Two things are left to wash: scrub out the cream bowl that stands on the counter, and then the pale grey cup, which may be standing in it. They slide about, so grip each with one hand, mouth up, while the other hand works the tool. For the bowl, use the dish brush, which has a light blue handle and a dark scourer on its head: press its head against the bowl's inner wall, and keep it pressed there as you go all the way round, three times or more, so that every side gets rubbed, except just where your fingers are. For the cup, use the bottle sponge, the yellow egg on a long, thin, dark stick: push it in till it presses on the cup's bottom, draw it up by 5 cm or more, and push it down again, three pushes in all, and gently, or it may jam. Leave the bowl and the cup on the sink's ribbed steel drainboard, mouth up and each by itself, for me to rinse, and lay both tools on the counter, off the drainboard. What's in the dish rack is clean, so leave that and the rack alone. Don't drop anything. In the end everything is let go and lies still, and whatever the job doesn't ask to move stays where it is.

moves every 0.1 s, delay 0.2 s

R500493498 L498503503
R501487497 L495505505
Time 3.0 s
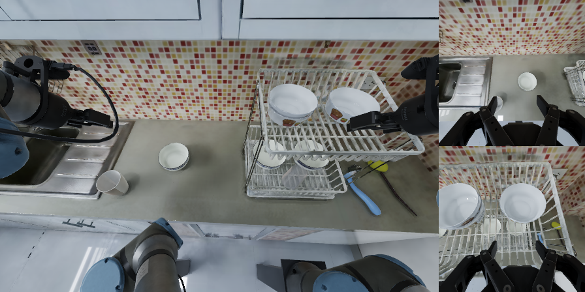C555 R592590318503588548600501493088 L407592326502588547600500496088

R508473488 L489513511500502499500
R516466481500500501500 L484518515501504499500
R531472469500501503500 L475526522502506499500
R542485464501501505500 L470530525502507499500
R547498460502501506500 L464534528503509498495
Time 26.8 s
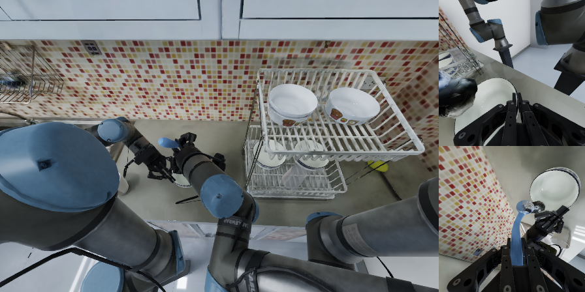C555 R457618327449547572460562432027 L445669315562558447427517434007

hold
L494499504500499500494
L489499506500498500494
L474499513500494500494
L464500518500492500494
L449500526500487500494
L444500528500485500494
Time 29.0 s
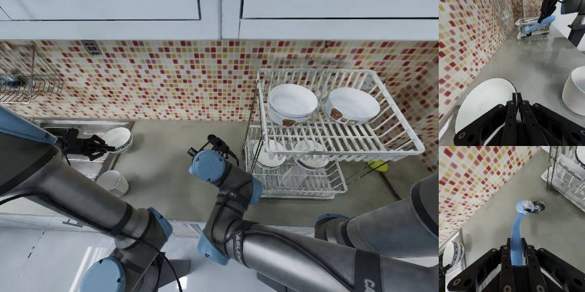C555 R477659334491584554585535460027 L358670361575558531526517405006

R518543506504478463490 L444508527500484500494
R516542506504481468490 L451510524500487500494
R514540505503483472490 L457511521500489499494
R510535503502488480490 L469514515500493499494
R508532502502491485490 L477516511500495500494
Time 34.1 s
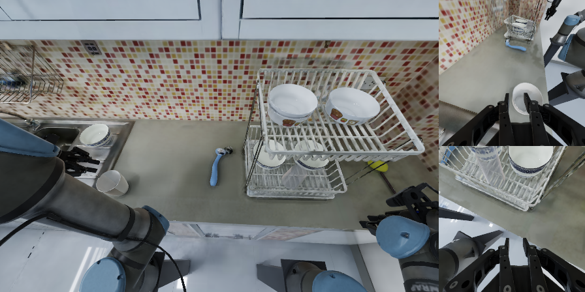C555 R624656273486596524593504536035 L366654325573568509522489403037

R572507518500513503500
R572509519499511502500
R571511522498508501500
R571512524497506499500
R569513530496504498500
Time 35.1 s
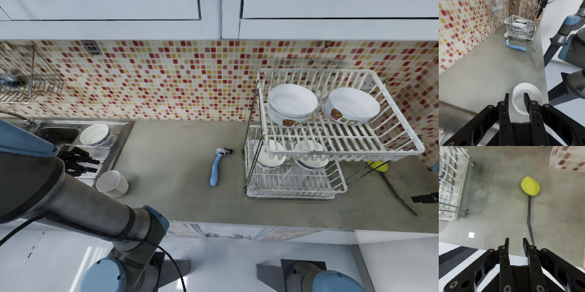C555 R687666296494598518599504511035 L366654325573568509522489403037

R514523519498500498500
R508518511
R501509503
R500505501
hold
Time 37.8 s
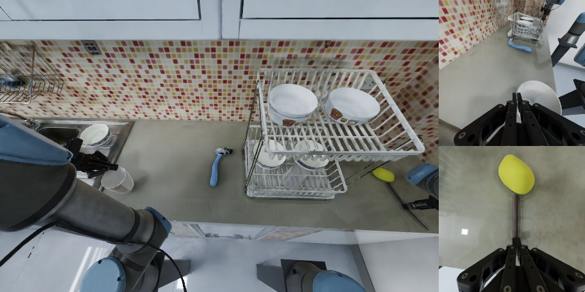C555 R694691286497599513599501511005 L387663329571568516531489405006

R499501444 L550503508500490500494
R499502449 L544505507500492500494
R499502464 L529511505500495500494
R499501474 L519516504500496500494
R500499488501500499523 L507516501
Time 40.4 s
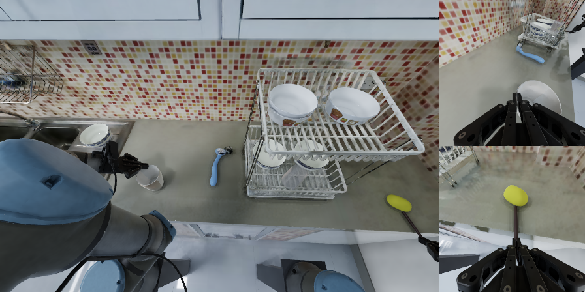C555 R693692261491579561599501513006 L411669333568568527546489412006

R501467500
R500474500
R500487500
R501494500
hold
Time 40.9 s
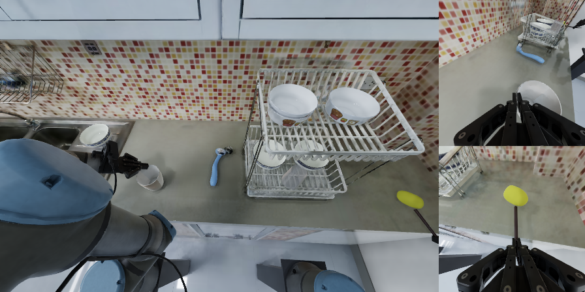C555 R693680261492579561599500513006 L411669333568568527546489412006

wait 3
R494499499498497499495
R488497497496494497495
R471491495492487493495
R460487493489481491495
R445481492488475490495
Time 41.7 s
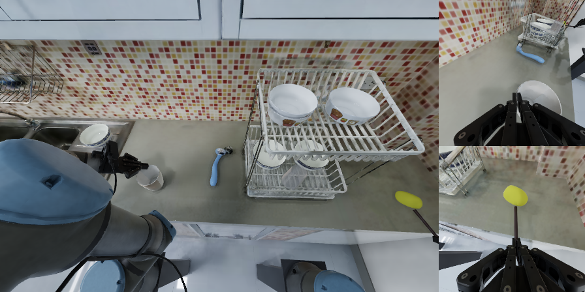C555 R687678260490583555597497523006 L411669333568568527546489412006

R438479492488472490495
R432477494490470491495
R432477496490469492495
R432478498492469494495
R432479500494468495495
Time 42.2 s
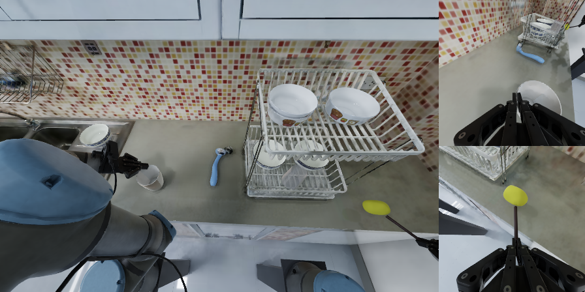C555 R661669258483592535579492561006 L411669333568568527546489412006

R432481502496468496495
R432482505497467496495
R433483508499466496495
R434484510501466497495
R437485512503466498495
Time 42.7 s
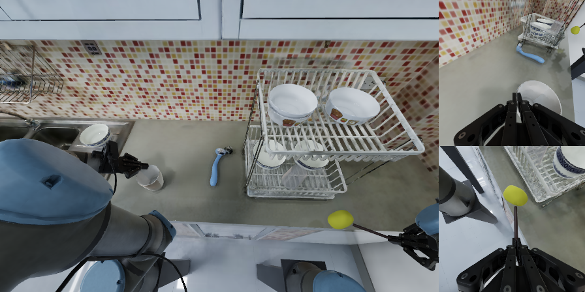C555 R629660260476595517538493592006 L411669333568568527546489412006

R439485514503466498495
R440485515504466499495
R440486515505467499495
R442486513507468500495
R442486512507468500495
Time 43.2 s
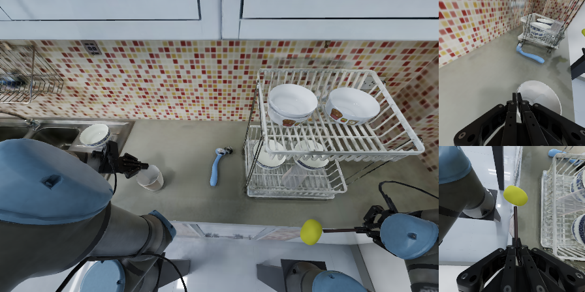C555 R601653267472596508484487598006 L411669333568568527546489412006

R443485508507468501495
R443485506507467502495
R444483503508467503495
R444482502508468503495
R444481499509468504495
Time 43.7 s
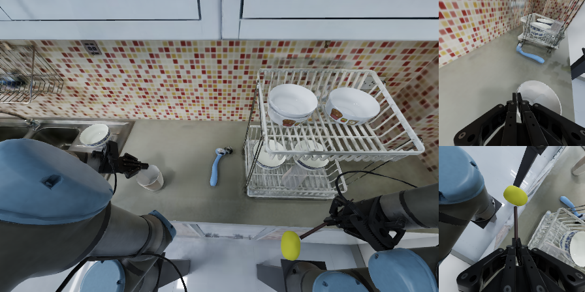C555 R572645271466594503435475572006 L411669333568568527546489412006

R444481497509468504495
R444480497510468504495
R444480497511468504495
R443480501513469504495
R441479503515469504495
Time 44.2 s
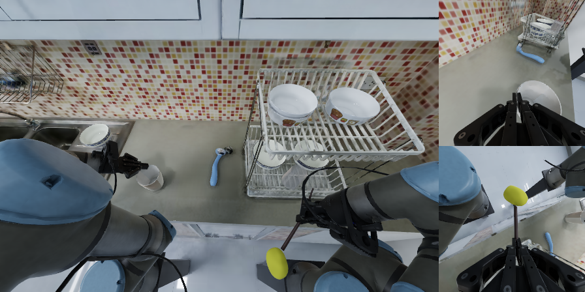C555 R549638270461592499412464532006 L411669333568568527546489412006

R438478511518472503495
R436478516520474503495
R434477523521479504495
R433477526521482505495
R432476530521486505495
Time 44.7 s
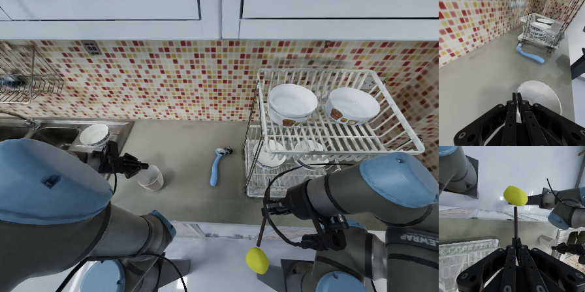C555 R518626277455589508413457477006 L411669333568568527546489412006

R432476532520489505495
R433476534518493505495
R433476535517495506495
R433477536515497507495
R433478537513497507495
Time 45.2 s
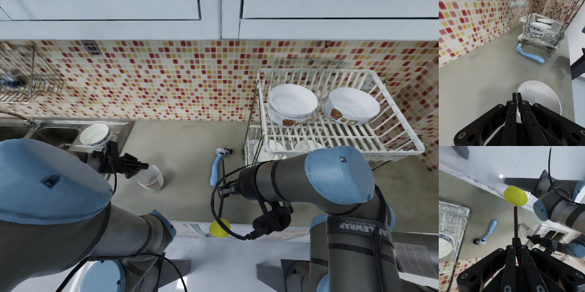C555 R490617291446581525420461454006 L411669333568568527546489412006

R434482538510499508495
R434485540509499509495
R436490543507500510495
R437494545506500510495
R441501547504500511495
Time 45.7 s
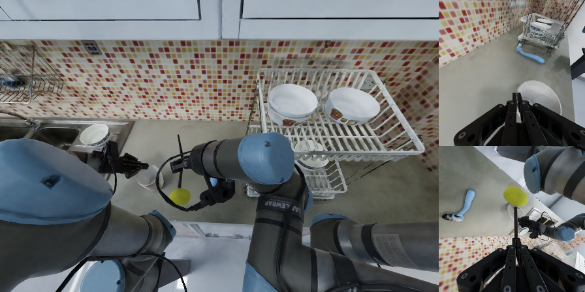C555 R460608309436567537427459445006 L411669333568568527546489412006

R445507548504499511495
R457513543503499509495
R467516537502499507495
R482517523501500505495
R490515514501500503495
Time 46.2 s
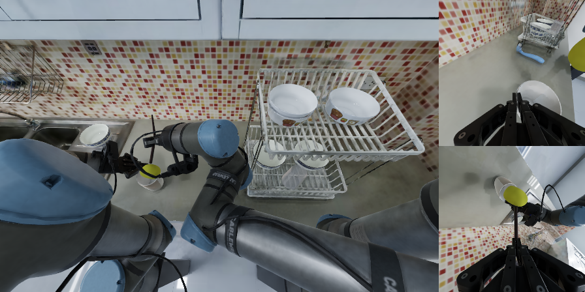C555 R437612330426554540434452442006 L411669333568568527546489412006

R497509504
R499504502
hold
hold
R498504499
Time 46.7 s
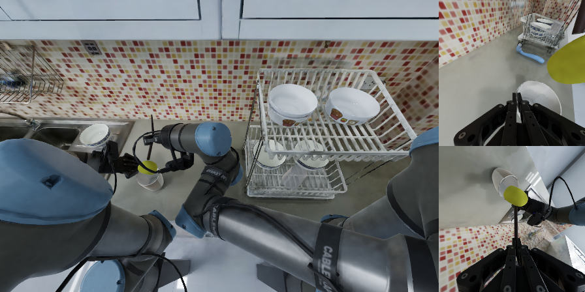C555 R434615333425552540435451442006 L411669333568568527546489412006

R495507498500499499495
R490516498
R486523499
R483532499
R483537499
R486542501
R489543504
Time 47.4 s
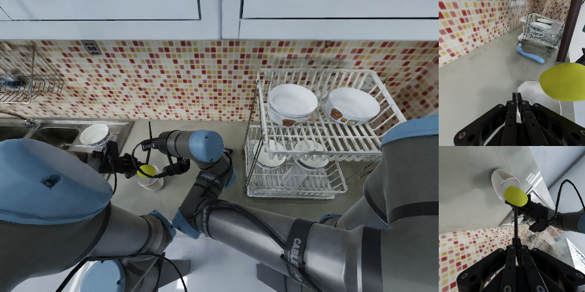C555 R428627333425553539435451441006 L411669333568568527546489412006

R493543505
R495541505
R497536503
R499532501
R500522500
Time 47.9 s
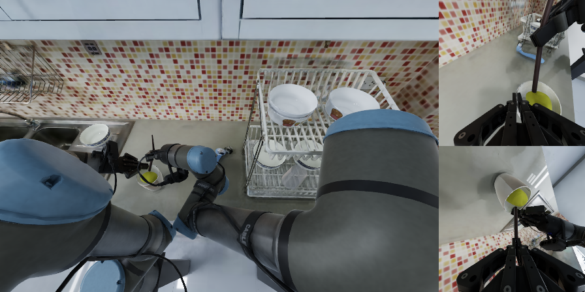C555 R425645335425553539435451441006 L411669333568568527546489412006

R500515500
R500506500
R500504500
R501503500
R501502500
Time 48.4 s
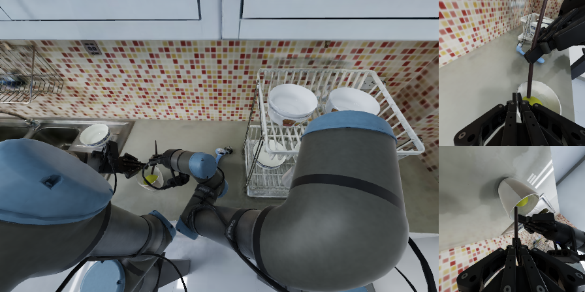C555 R425651335425552540435451441006 L411669333568568527546489412006

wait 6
R500493499
R500485499
R502468498
R503457497
R504458496
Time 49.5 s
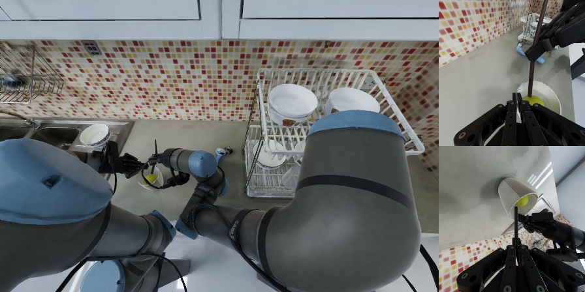C555 R425647335425553539435451442006 L411669333568568527546489412006

R503467496
R501487498
R498501500
R496519502
R496528503
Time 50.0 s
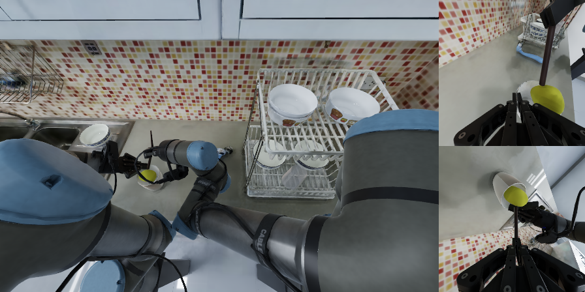C555 R426636334425553539435451441006 L411669333568568527546489412006

R497533503
R498533503
R499526501
R499519500
R500509500
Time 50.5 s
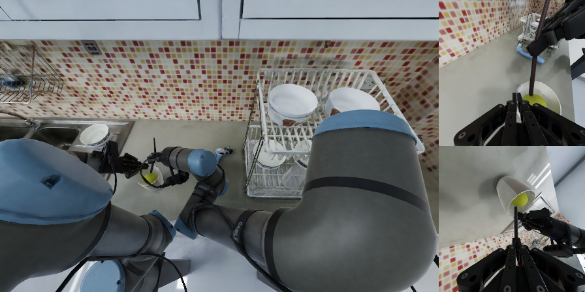C555 R425649335425553539435451441006 L411669333568568527546489412006

R500505500
R501504500
R500503499
R500494499
R500485499
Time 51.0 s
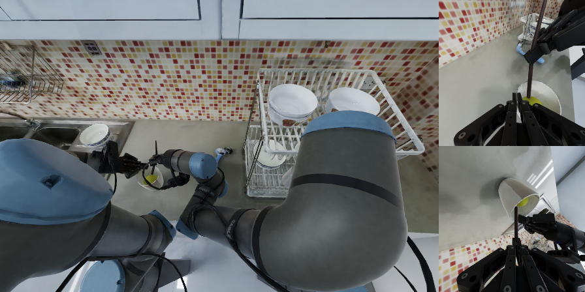C555 R425651335424552540435451441006 L411669333568568527546489412006

R502468498
R503456497
R504458496
R503467496
R501487498
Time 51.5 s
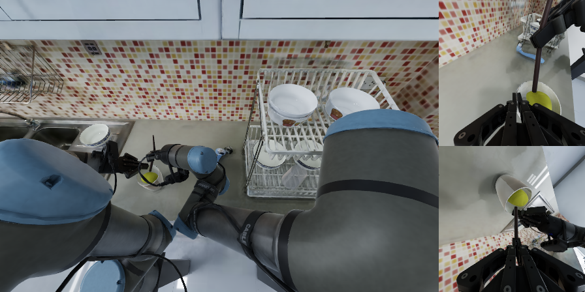C555 R426639334425553539435451441006 L411669333568568527546489412006

R498501500
R496519502
R496528503
R497533503
R498533502
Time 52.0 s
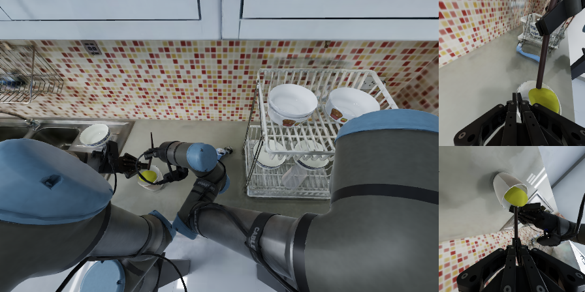C555 R425641334425553539435451441006 L411669333568568527546489412006

R499526501
R500519501
R500509500
R500505500
R500503499
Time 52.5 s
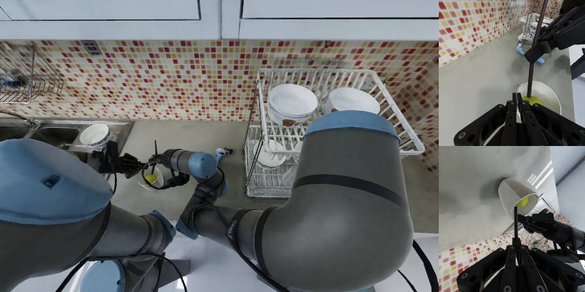C555 R425651335425552540435451441006 L411669333568568527546489412006

R500503499
R500497499
R500490499
R501475499
R501461498
R505447495
R508441492
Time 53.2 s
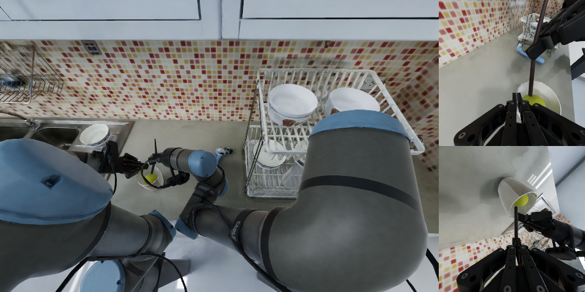C555 R425642334425553539435451442006 L411669333568568527546489412006

R516437494 L500495500
R522438498 L500490500
R525443499 L499483501
R524449498 L499479501
R517464497 L499480501
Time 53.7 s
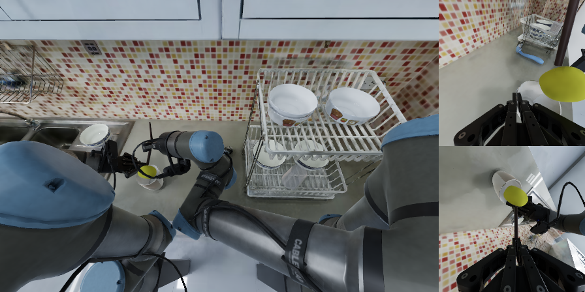C555 R433618333425553539435451442006 L411666333568568527546489412006

R512475498 L500484500
R505487499 L500492500
R502493500 L500496500
R500498500
R500498500
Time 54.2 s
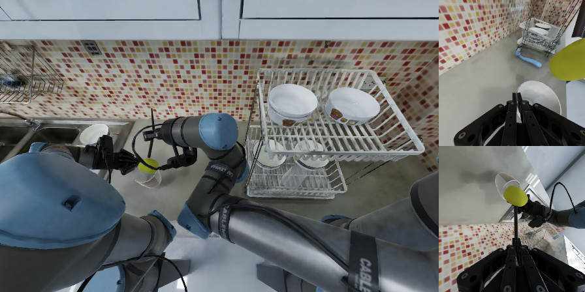C555 R438608332425553539435451442006 L411660333568568527546489412006

hold
R499505499498502501495 L494499502
R498511497496504501495 L488499502500499500494
R497526494490509501495 L472499504500496500494
R495537491484512501495 L461499505500494500494
R494546489477518502495 L446499508500490500494
R494549488473521502495 L439500509500488500494
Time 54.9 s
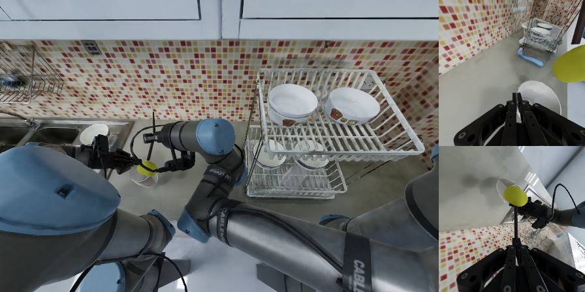C555 R437615330428556540431444454006 L402660334566568530550489414006

R495548488470524502495 L434500510500485500494
R495547489469524502495 L434500511500484500494
R495544490469525502495 L435500510500482499494
R494543489469524502495 L435500510500482499494
R494542489469525503495 L435501510500481500494
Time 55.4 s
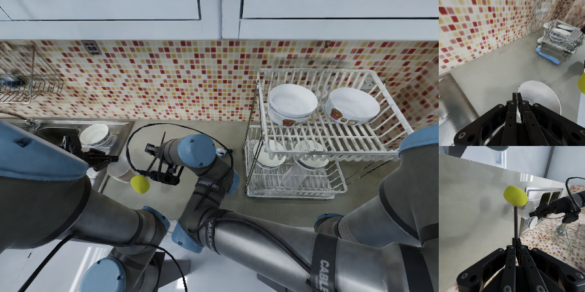C555 R435637325439571535427433510006 L373660339558568544568489428006

R494542489469525503495 L435501511500481500494
R495542491468526502495 L435502510500481500494
R495542491468525502495 L434502510501482500494
R495544490468525503495 L435504509501483500494
R495546489469525503495 L434505510500483500494
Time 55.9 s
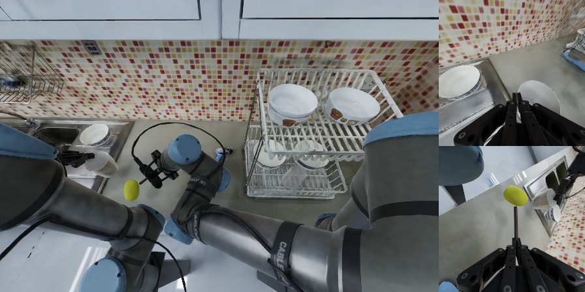C555 R432656321447583518446450567006 L343660344542568559586490451006

R495546490470524502495 L438507509500485499494
R495546491471523502495 L440508509500486499494
R495543492476519502495 L449511507500490499494
R496541493480516502495 L455512507500492500494
R497535495486511501495 L469515505500495500494
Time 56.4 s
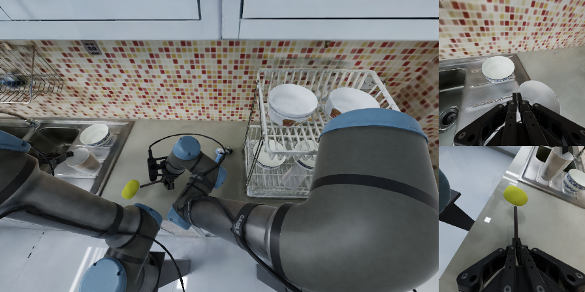C555 R430677316446584499479488597006 L315663348528568568595489472006

R499532497490508501495 L478517503500496500494
R500522498495504500495 L490515502
R500516499 L495512501
R500507499500500500527 L500506500500500500530
R500503500500500500527 L501503500500500500530
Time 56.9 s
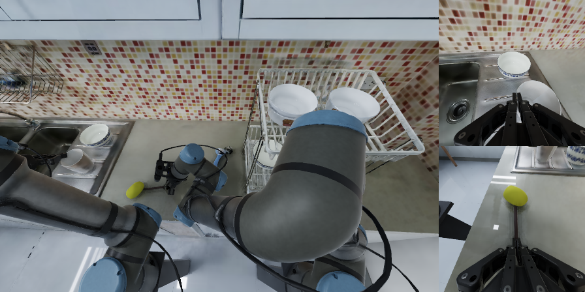C555 R429690315445583493490502599006 L305669349524568569597489477006

R500500500500500500527 L501501500500500500530
R500500500500500500515 L500501500500500500519
L501501500500500500507
hold
hold
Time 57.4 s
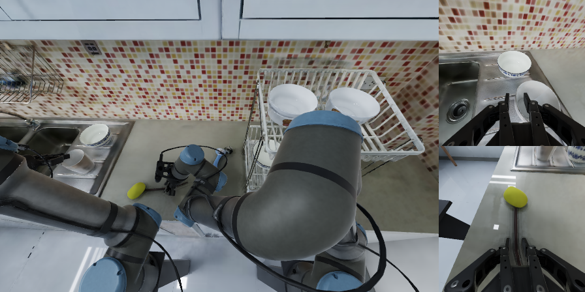C555 R429690315444583493490502599033 L306670349524568569597490477036

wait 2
R501496499 L499495498
R501490499 L499490496
R502475497 L497477490
R502465495 L496467485
R502453491 L496456480
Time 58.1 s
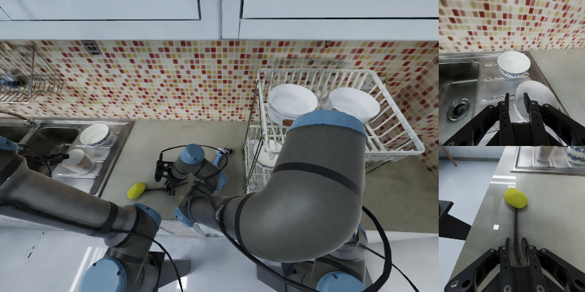C555 R430687314445583493490502599033 L306667348524568569597489477036

R502450488 L496452478
R502453488500500500540 L497456480500500500540
R501461489500500500540 L497464482500500500540
R500474493500500500540 L498476488500500500540
R499482496500500500540 L498483492500500501540
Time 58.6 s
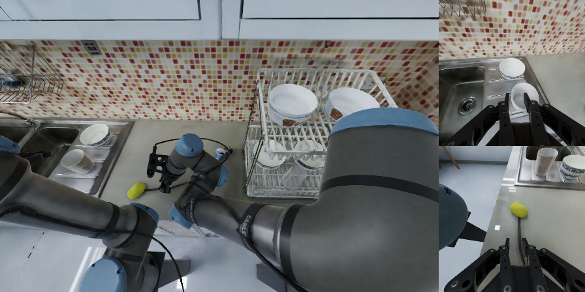C555 R431667310445583493490502599046 L304648339524568569597488477048

R500492499500500500530 L499492497500500501528
R499496499500500500517 L499496499500500501515
hold
hold
hold
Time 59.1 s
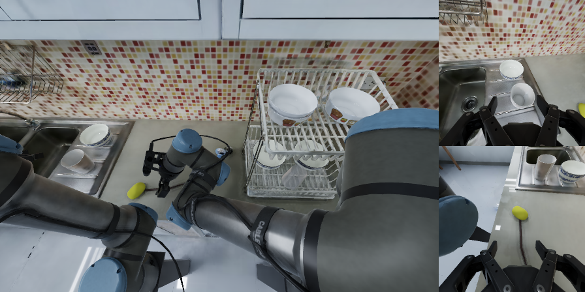C555 R431662308445583492490502599088 L304644337524568569597489477088

hold
hold
hold
hold
hold
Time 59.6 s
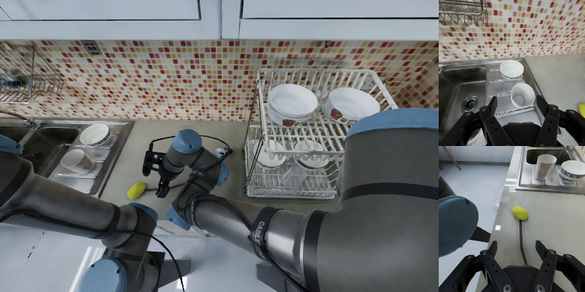C555 R431662308445583492490502599088 L304644337524568569597489477088

hold
hold
hold
hold
hold
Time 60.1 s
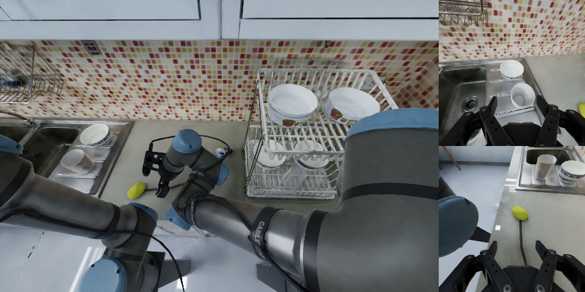C555 R431662308445583492490502599088 L304644337524568569597489477088

hold
hold
hold
hold
hold
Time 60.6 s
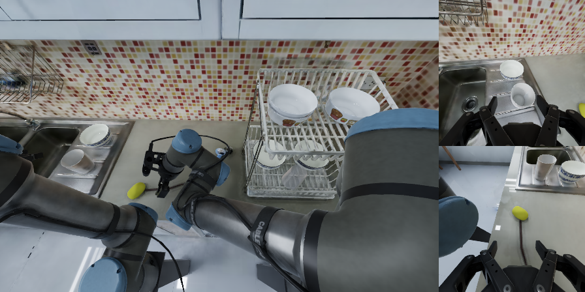C555 R431662308445583492490502599088 L304644337524568569597489477088

done
